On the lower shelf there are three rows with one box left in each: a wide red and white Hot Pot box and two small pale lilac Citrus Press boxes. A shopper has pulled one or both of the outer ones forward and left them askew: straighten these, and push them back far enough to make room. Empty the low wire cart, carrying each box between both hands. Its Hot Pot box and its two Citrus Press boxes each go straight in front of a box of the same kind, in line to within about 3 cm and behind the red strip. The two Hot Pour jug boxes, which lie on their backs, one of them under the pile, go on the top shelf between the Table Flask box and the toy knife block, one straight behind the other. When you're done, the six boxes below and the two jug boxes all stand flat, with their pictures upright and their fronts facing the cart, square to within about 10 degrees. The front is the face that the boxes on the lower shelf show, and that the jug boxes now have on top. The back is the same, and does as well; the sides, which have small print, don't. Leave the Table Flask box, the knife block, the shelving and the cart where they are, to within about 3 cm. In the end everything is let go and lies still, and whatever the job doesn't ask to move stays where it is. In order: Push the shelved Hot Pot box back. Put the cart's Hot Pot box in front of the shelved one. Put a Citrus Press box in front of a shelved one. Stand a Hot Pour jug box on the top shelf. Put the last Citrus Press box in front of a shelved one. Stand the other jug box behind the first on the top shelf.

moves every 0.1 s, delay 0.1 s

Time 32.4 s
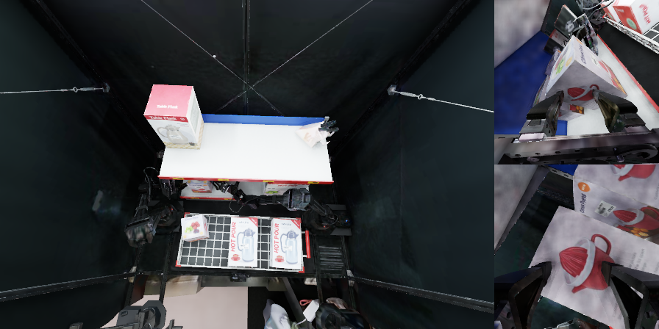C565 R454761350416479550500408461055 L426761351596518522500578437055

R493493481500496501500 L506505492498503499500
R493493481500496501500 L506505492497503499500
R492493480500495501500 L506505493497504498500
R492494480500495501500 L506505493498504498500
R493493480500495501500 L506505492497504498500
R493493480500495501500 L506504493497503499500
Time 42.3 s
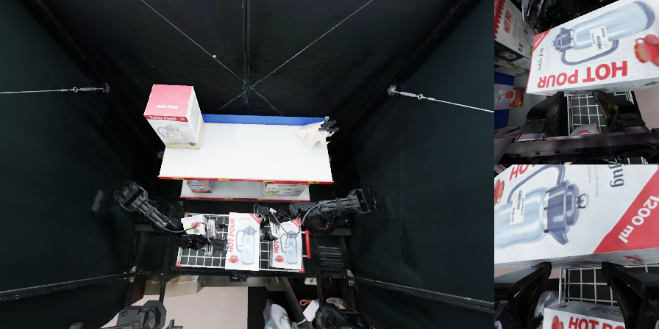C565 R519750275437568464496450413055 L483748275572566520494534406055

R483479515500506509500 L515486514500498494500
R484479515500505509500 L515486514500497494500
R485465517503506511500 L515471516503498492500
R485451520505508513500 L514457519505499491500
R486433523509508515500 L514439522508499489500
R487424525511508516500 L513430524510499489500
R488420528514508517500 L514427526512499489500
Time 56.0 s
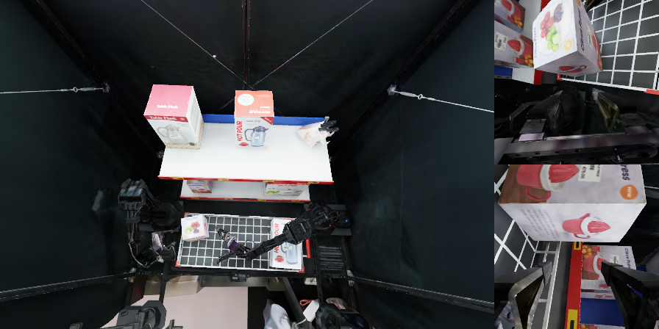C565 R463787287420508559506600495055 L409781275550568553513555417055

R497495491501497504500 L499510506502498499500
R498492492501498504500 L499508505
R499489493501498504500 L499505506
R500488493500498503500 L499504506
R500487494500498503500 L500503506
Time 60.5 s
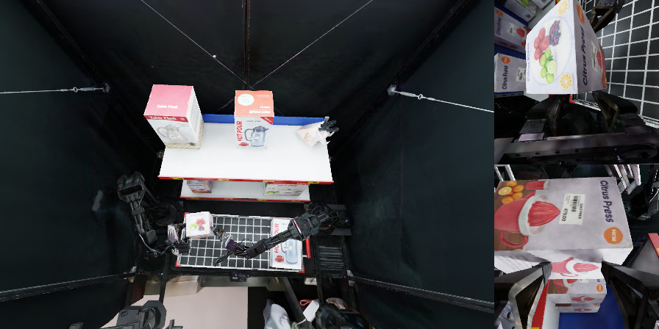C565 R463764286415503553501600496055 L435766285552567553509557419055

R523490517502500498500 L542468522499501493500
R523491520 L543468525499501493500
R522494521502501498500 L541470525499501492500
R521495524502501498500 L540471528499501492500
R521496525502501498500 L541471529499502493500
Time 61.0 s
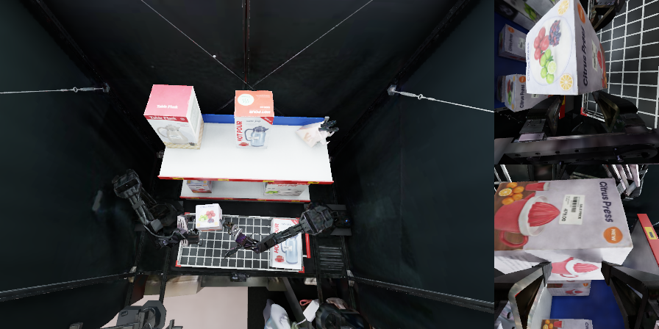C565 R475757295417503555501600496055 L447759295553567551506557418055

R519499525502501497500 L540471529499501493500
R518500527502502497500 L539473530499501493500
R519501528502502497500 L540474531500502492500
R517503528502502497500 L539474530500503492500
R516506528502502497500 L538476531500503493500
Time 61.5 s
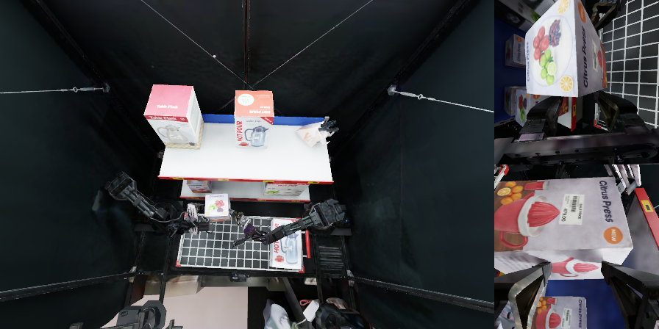C565 R486752308420504560501600496055 L458755308553568551505557418055

R515508529502503497500 L538478532499504493500
R513510526502502497500 L536480530499504493500
R513512527502503497500 L536482530499504494500
R513515527502504496500 L538483530499505494500
R511515524502504496500 L536484527499505494500
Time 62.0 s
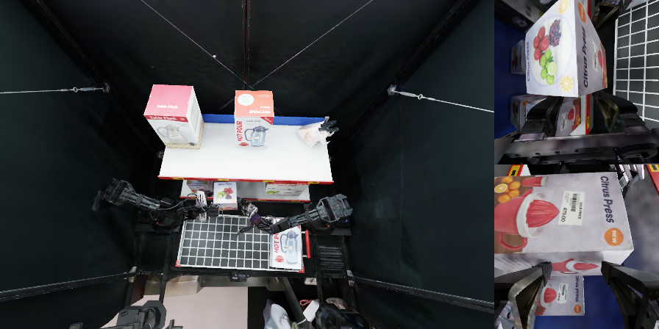C565 R495752323427504568500600495055 L467754324553569550503557418055

R509518524502505496500 L536487527500506493500
R509521525502506496500 L537489526500507494500
R508522523502505496500 L536489525499507494500
R506524521502506496500 L535492521499507494500
R502525516502506496500 L533494516500506494500
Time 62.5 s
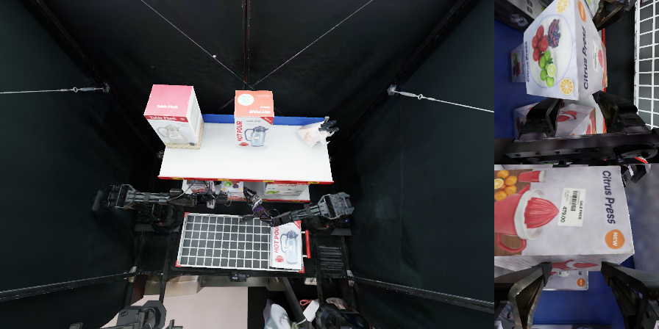C565 R502755335436504577500600495055 L474757337551571548500557418055

R499526512502505496500 L531494512500506494500
R496523504502501496500 L527490504500506493500
R493523500502501496500 L525490498500506493500
R492524497502501496500 L524491495500506494500
R491524497502501496500 L524491495500506494500
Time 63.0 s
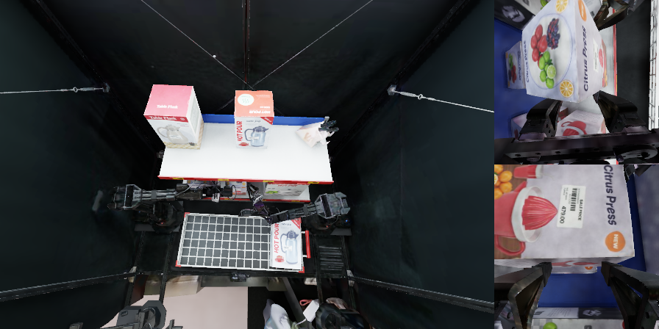C565 R506760342445504584500600495055 L477762344549573548498556417055

R490521497502500497500 L523490495501505494500
R489517495501499497500 L522486493501505493500
R488517494501498496500 L521486491501505492500
R487518494501497496500 L521487490500505492500
R487520492501497496500 L520490490500505493500
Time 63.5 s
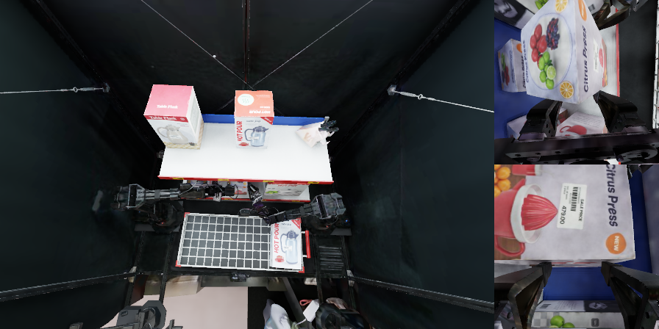C565 R506762343449503586499600496055 L478765345548573549497557418055

R487522492501497496500 L520492490500505493500
R488522492500496495500 L520491489500506493500
R487522491500495495500 L520490488500506493500
R487522491499495495500 L519490488500506494500
R487522491499495495500 L519490488500506494500
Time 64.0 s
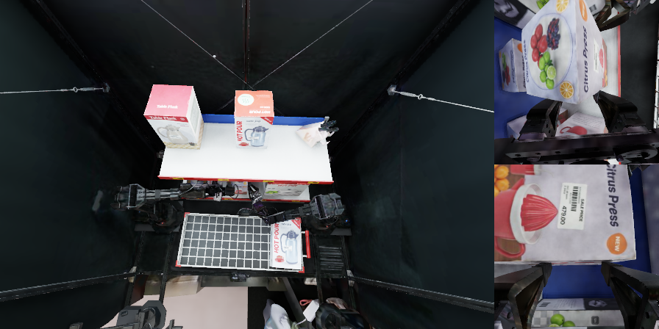C565 R507762344451502587498600497055 L478765346548573549498557418055

R486522490500495495500 L519490488500506493500
R487522491500495495500 L519490488500506494500
R487522490500495495500 L519490488500506493500
R487522490499495494500 L519491488500506493500
R487522491499495494500 L519490488500506494500
R487521491499495495500 L518490488500506494500
R486522490499495494500 L519490488500506494500
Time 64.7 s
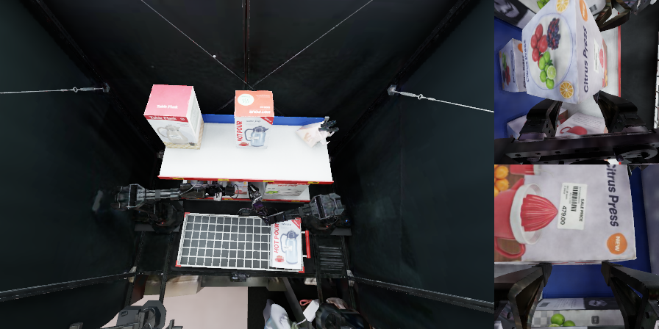C565 R507762344451502587498600497055 L479765346548573549498557418055

R494521496499497494500 L511491492500504495500
R501521501499499494500 L503492496500503496500
R506520503498500494500 L497493497499502497500
R511519505498502494500 L492493499499501498500
R512511496499502496500 L490492494
R513502489499503498500 L490489489499500498500
R512496477498502498500 L492487479497500497500
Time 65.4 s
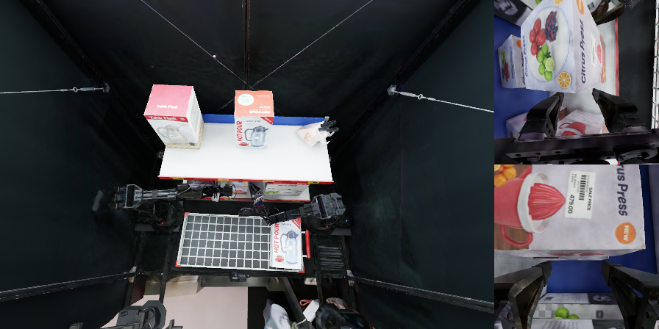C565 R510763343453505588499600494055 L475764344548573548498556417055

R512493468497502498500 L493485472496500497500
R511493468497502498500 L494487473496500497500
R511493467495502498500 L495488473495500498500
R512493467494502498500 L497488472494500498500
R513492465493502498500 L497487471494500497500
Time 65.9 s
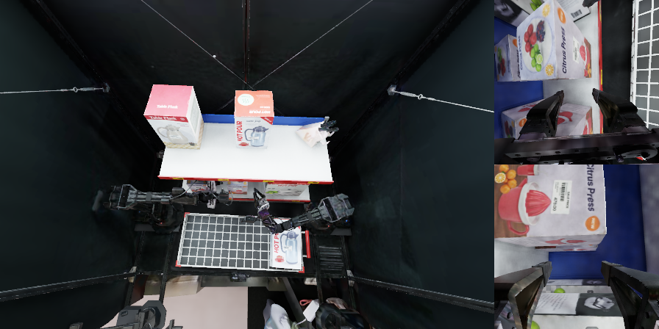C565 R517756327456511589497599486055 L471761331547577543498549413055

R509498473495502498500 L500486479496500496500
R512500474494502497500 L503488480495500497500
R517501472492502496500 L504489478493500497500
R520499466490501497500 L505489474491500497500
R514501473493500497500 L505490479493501497500
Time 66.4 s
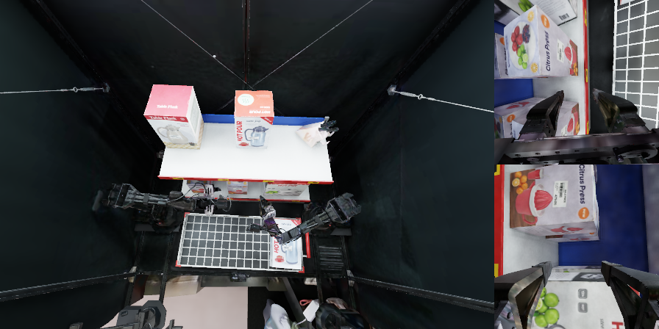C565 R524752315458523588496596473055 L470760321547581536499541409055

R517503476493501497500 L509493480493501497500
R523505477492502496500 L513496479491501498500
R527505472490501496500 L516498476489501498500
R519506477493500496500 L513497482491501497500
R521507479493501497500 L517498483490501497500
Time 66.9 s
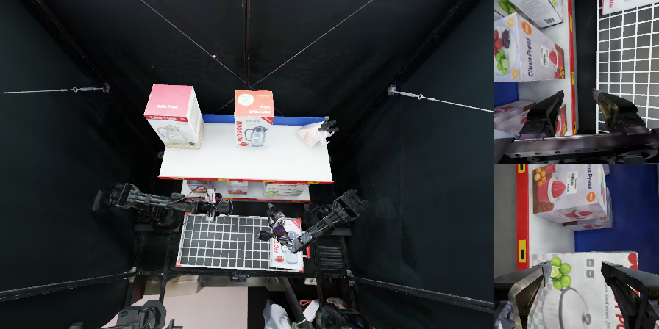C565 R534751306460535585497592461055 L472761313547585526498530405055

R526509479492502498500 L522500482488501497500
R531509475490501498500 L526501480487502497500
R522509481493500498500 L521498487490501496500
R523510482494500497500 L523498489490500495500
R527512480493501497500 L527500488489500495500
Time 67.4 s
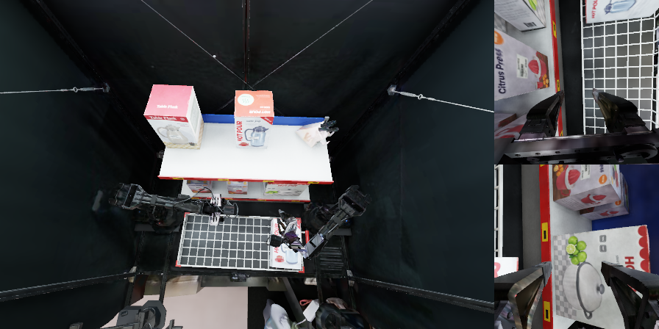C565 R547751297461549578494583445055 L480765305547588510497513401055

R533513476492500497500 L530501486488500496500
R524512481495499497500 L524498491491500496500
R524513482495499497500 L524497490491500495500
R527514480494499497500 L527498488489500495500
R532514476493498497500 L530500486488500495500
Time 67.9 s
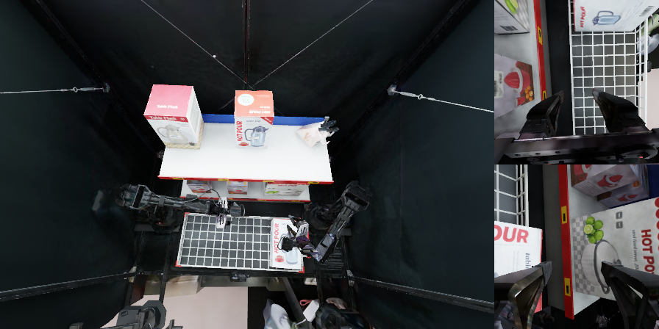C565 R560753288461561569493573432055 L489769298548588496496498400055

R524512481496498497500 L525497490491500496500
R525514482497498496500 L526497489491500495500
R528517481496498496500 L530498487490500495500
R533518477494497496500 L533499484488500495500
R524515483497497497500 L527496489491500495500
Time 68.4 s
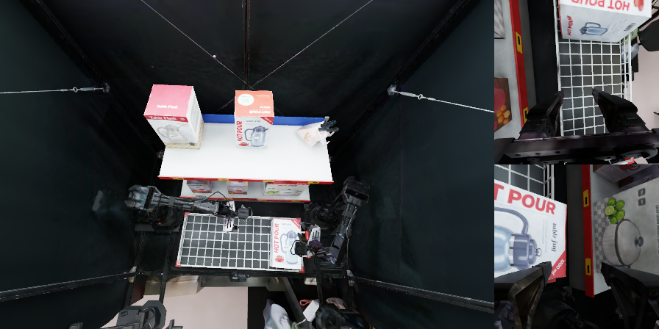C565 R573756280459570558496562422055 L498774290548586483494483402055

R522519484497498497500 L529497487490500495500
R524524482496499498500 L534499484488500495500
R528528478494498498500 L538501481486499495500
R524532477494498499500 L539501481486498494500
R520536479495499499500 L540501482486498494500
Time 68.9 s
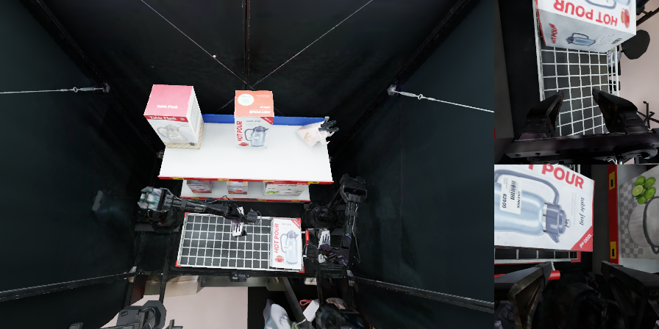C565 R583763273459578548497551414055 L508779282548582469494468406055

R516537480496500499500 L539499483487499493500
R511530486499500499500 L529495489490499494500
R507529489501500500500 L526493492492498494500
R504530491501501501500 L525491493492498494500
R503529491502501501500 L524491493493498494500
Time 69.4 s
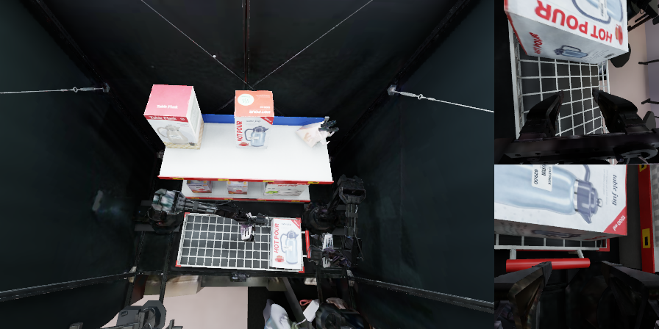C565 R588773267458582539494540408055 L518784274549576457494454411055

R502526493502500500500 L521490494494498494500
R502523495503500500500 L519488496495499494500
R501521496504500500500 L517488496496499494500
R501519497504500500500 L515487497497499494500
R501519498504500500500 L515486497497499494500
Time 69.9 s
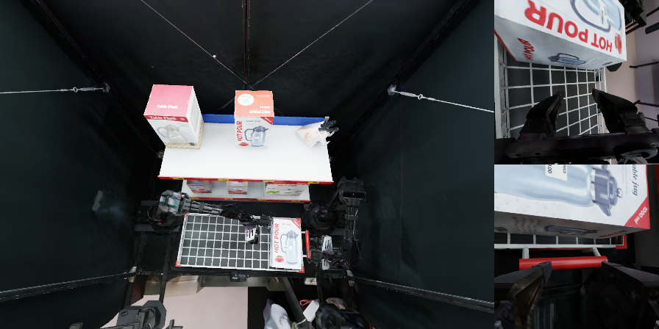C565 R588779263457583535492535407055 L523787271551572453495448415055

R501519499504500500500 L514486498497499494500
R502518499504500500500 L514487497497499494500
R501516499505500500500 L513485498498499494500
R501513501506499499500 L510484500499499495500
R501512502506499499500 L509483501499500495500
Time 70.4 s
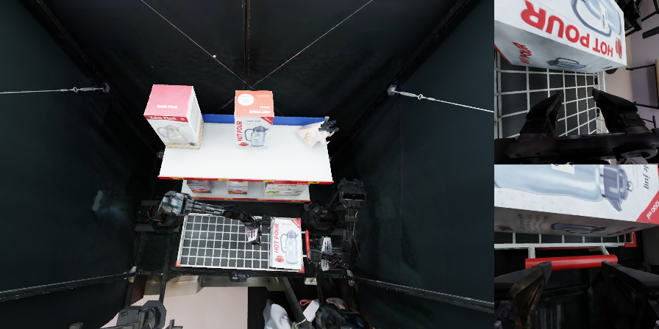C565 R588781262457584534491533406055 L526788270551570451495446416055

R501511502506499499500 L508482501500500495500
R501510502506499499500 L507483501500500495500
R500510503506499499500 L507484501500500495500
R500510503506499499500 L506485501500500495500
R500508502505499499500 L504487501500500496500
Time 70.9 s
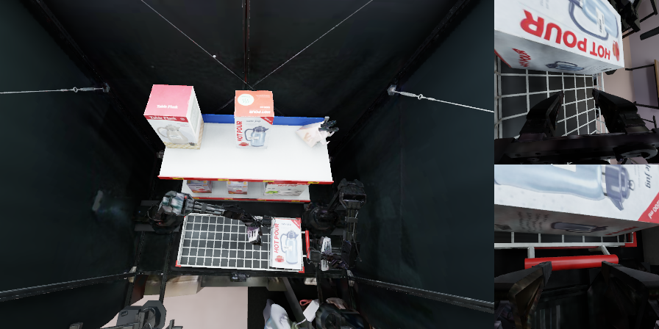C565 R588783263457583536491536407055 L527786270553569451493446416055

R500505501503500500500 L502491501
R500503501 L501492501
L501494501
L501496500
hold
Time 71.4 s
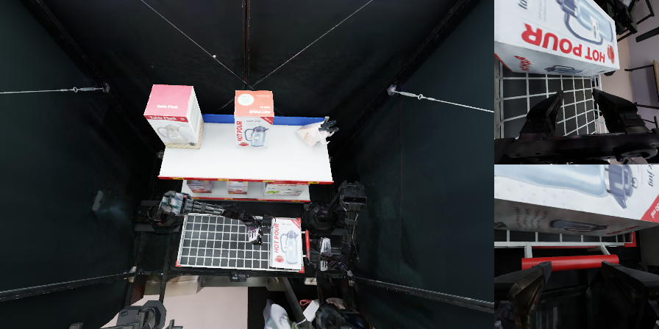C565 R588784263457582538491538408055 L527784270554568451492446416055

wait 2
R499493499499500500500 L501501500
R498487499498501501500 L502502500
R498479499496502501500 L502503500
R499473498494502501500 L501505500500500502500
R495483498495503501500 L503508500
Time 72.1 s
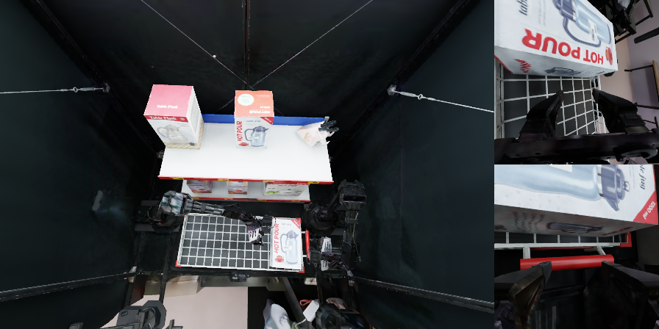C565 R588779263457582537490536407055 L528783270555567451491446416055

R492495498497504501500 L504512500500500503500
R485512499499503500500 L510515500
R481524499500501499500 L516517499
R482526502502498499500 L517516499500500502500
R485521503504495499500 L516514499500500501500
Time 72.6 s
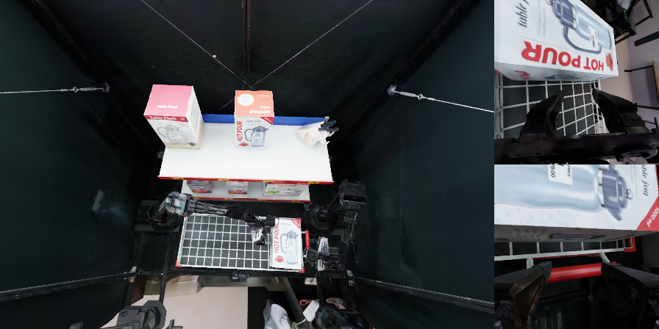C565 R583785263458583537488535407055 L533784270555567451491446416055

R483514504503496499500 L517515498
R480510505 L519516496
R480504505501501501500 L517513499500499501500
R482500505 L514508503500498500500
R484497504500501503500 L512504507500497499500
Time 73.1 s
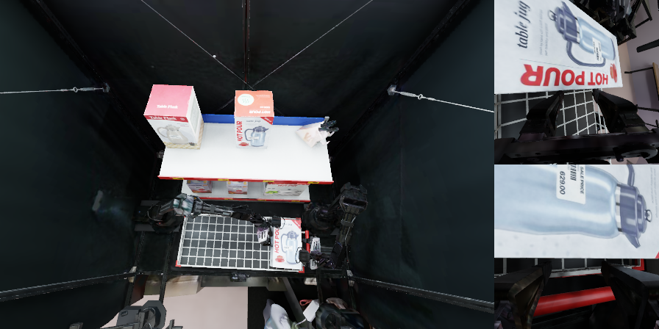C565 R577789264457582538492538408055 L540785269556567451491446417055

R481495504500501504500 L513502509500496498500
R479493504500501505500 L515498511499496497500
R478492504500501506500 L516494512499495496500
R477482504500501507500 L515484511499495495500
R478471505501500509500 L514474512499494493500
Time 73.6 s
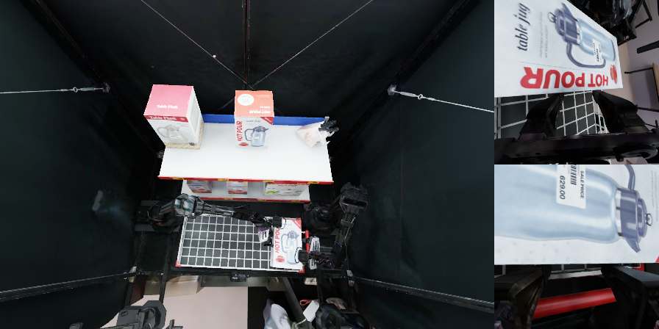C565 R577789264457582538492538408055 L541785269556567451492446417055

R478452505501500512500 L513456512499492491500
R477435503500500515500 L512438512498491489500
R477426502499500516500 L512428512498491488500
R477423503499500516500 L512426512498491487500
R478421504499500516500 L511426514499491487500
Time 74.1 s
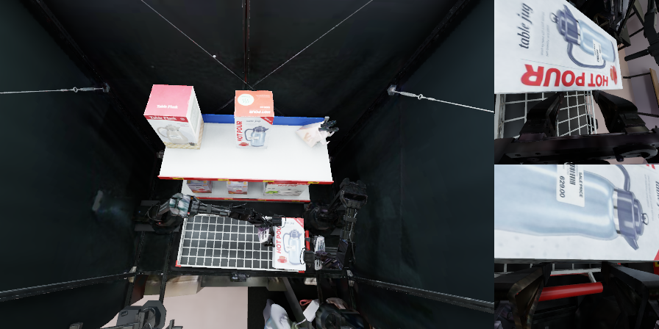C565 R577767264450578538493540409055 L541764268564561454492445417055

R478420505498501517500 L511427515499491487500
R478442506498502515500 L510449516499492490500
R478464506498503512500 L510472517500494493500
R479478506499503510500 L511486517500495495500
R479481505498503509500 L511490516500496496500
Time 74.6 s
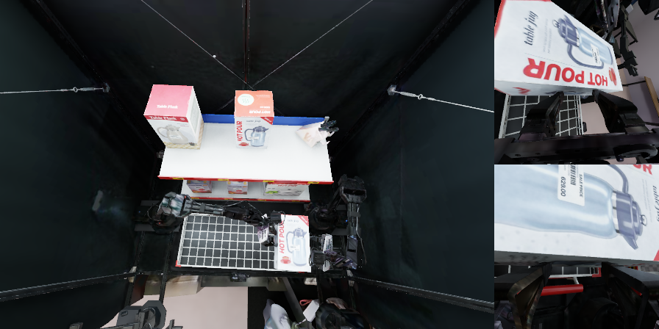C565 R577754264445575537493540409055 L541751268570557456492445417055

R479482505498503509500 L511490515500496496500
R479482505498503509500 L511491515500496496500
R479483505498503509500 L511493516500496496500
R479483505498503509500 L511493515499496496500
R479483505498503509500 L511493516500496496500
R476470508501503510500 L507481518502495494500
R473456511503502511500 L503469520505494493500
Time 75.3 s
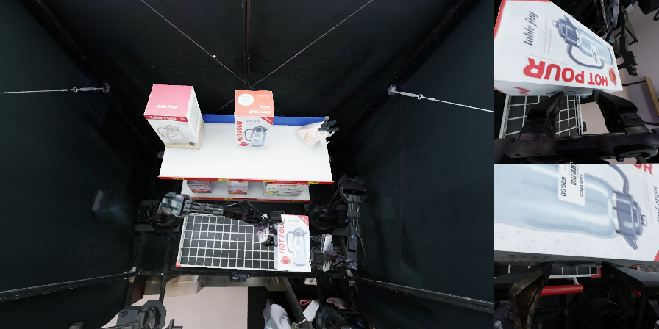C565 R577753264445575537494541409055 L541750268570557457492446416055

R468442515507502512500 L498455523508493491500
R465434519509503512500 L494447527511492490500
R463431521511503511500 L491444530512492489500
R462431523511503511500 L489444531513492489500
R461432524512503511500 L489447532514493490500
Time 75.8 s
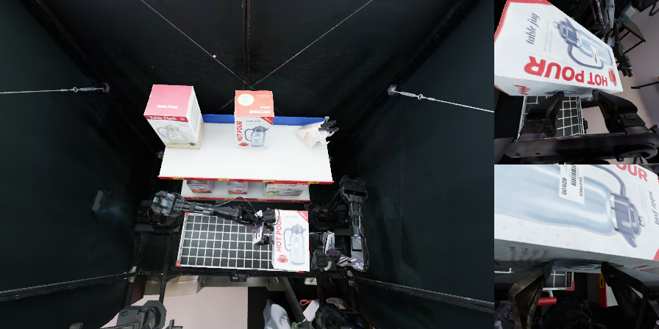C565 R568728269438564546497556417055 L532727272578555470491462408055

R461433525513502511500 L489449532515493490500
R461435526514502510500 L488453533516493491500
R461436526515501509500 L488456533516494491500
R460438527515501508500 L489459534517494491500
R460439527516500508500 L490463534518495492500
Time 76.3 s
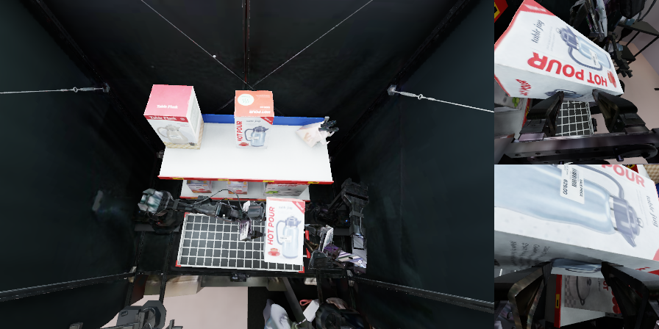C565 R556705278434549557498574433055 L520702280586548484491484402055

R459440527517498507500 L490466534519495493500
R459442527518497507500 L491470533519496493500
R459444527519496506500 L492472534520496494500
R459446527520495505500 L494474534521497495500
R459449527521494504500 L496479536522498496500
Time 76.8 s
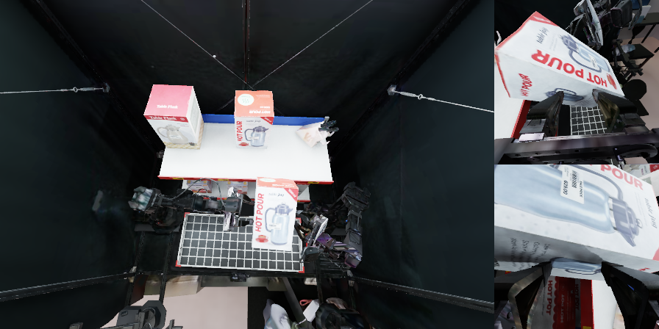C565 R543683290430530564499590457055 L507680291593538497491513401055

R459452526522494503500 L498482537522498497500
R460458527522494502500 L502487538522498498500
R459463526523493501500 L504491538521499499500
R461471525522492500500 L508499539520499500500
R463477523521491499500 L512505538519499501500
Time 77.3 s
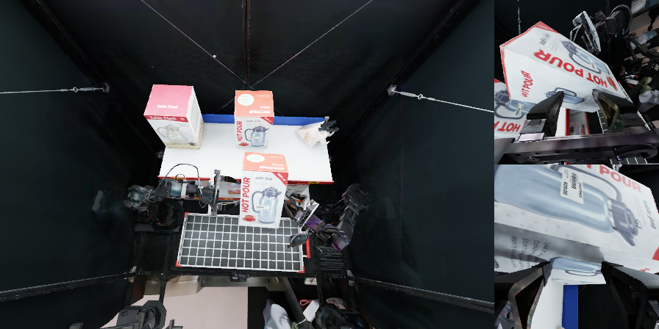C565 R532665306427509568501599488055 L496663306596526507494545411055

R470487512515492499500 L520514529513499503500
R470494511515491499500 L522519530513500504500
R468498514518489498500 L523522533515501504500
R471502507514491498500 L525524527511500505500
R473510509513491497500 L528532529510500506500
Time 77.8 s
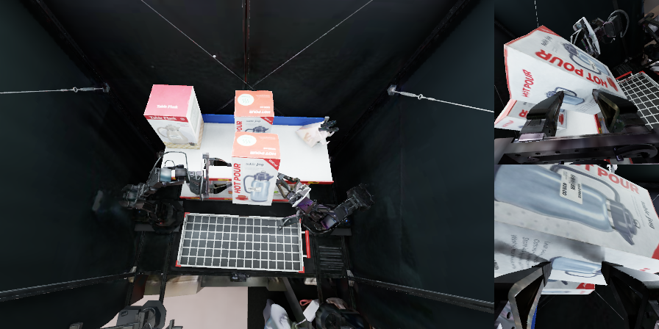C565 R527660319425495566501600508055 L491657318597519512497563422055

R472516511515489495500 L528537533512501506500
R474516507512489496500 L530537528508500506500
R476522507510489496500 L531542528507499507500
R476528508511488495500 L531547529508500507500
R476528506509489495500 L530546526507500507500
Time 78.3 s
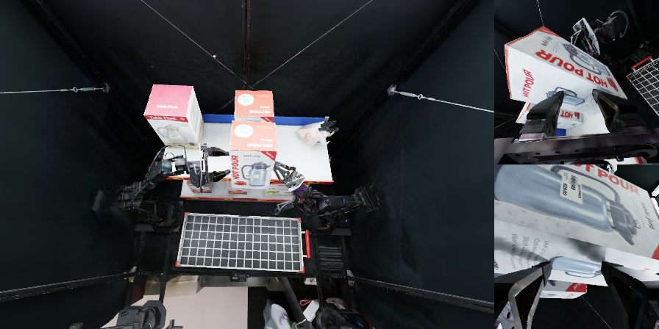C565 R526663332422484560502596528055 L490661330597516518499578437055

R478531503507489495500 L531549523505499507500
R479532498506488496500 L531549518503498507500
R480532497505488496500 L531549516503498508500
R479526492503489496500 L530543511501499507500
R479524487502490496500 L529542508500499507500
